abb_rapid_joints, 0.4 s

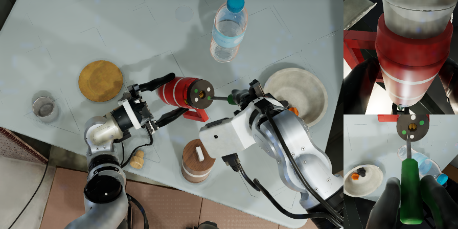R joints -126 -72 101 -8 22 6 61, 334 -106 262, 53 26 -81, 60 56 57, 18. L joints -60 -14 111 51 -94 75 71, 386 6 116, 58 -81 8, 63 51 58, 59. Camera 87 -28 937, 30 4 -95, 15 -99 0
T_ROB_R: MoveAbsJ [-126.1,-72.0,101.3,-8.2,21.8,6.3,61.1], vmax, fine, tool0;
T_ROB_R: g_MoveTo 17.8;
T_ROB_L: MoveAbsJ [-59.7,-14.1,111.1,51.0,-93.9,75.0,70.5], vmax, fine, tool0;
T_ROB_L: g_MoveTo 58.8;

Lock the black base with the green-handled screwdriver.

T_ROB_R: MoveAbsJ [-126.5,-71.3,100.9,-7.8,21.6,6.3,60.8], vmax, fine, tool0;
T_ROB_R: g_MoveTo 4.5;
T_ROB_L: g_MoveTo 46.2;
